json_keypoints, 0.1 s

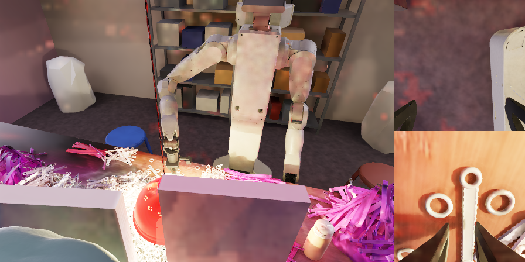R 341 -363 22, -1 2 -100, 98 19 -1, 26. L 116 333 -320, 18 8 -98, -12 -99 -10, 89. Base. Camera 1266 33 986, -79 -22 -57, -27 96 0
{"right": {"points": [342.5, -365.5, 141.7, 318.5, -367.1, 21.9, 363.5, -358.3, 21.5]}, "left": {"points": [95.0, 323.7, -202.1, 109.9, 279.1, -325.3, 122.8, 387.1, -314.3]}, "base": [0.0, 0.0, 0.000]}

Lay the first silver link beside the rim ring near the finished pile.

{"right": {"points": [344.3, -366.0, 142.7, 320.9, -367.7, 22.9, 365.6, -358.9, 22.7]}, "left": {"points": [95.3, 323.6, -201.9, 110.2, 279.1, -325.1, 123.0, 387.1, -314.1]}}
